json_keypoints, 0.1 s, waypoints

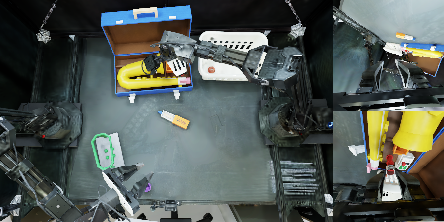R 227 -51 89, 7 -22 -97, 95 32 0, 27. L -176 73 210, 52 -71 -46, 59 70 -41, 36. Camera -136 -5 860, 22 2 -98, -1 -100 -2
{"right": {"points": [218.5, -24.3, 205.7, 204.6, -58.8, 89.1, 249.6, -43.6, 89.0]}, "left": {"points": [-238.8, 158.5, 265.3, -159.5, 92.2, 198.1, -192.2, 53.3, 221.0]}}

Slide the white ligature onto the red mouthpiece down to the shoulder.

{"right": {"points": [221.3, -25.3, 197.6, 219.7, -56.0, 81.2, 238.7, -49.7, 81.0]}, "left": {"points": [-238.8, 158.3, 265.6, -159.0, 92.5, 198.6, -192.1, 53.0, 221.7]}}
